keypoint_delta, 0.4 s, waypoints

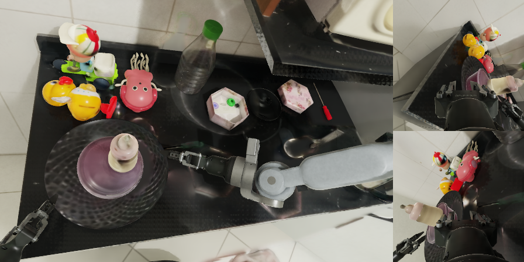R 119 629 284, -84 44 33, 53 78 33, 42. L -135 627 130, 22 50 84, 54 -78 33, 42. Camera 690, 27 83 49, 95 -31 0

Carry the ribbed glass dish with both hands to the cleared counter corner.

R542478484498496498503503501 L491475460503496501499503498
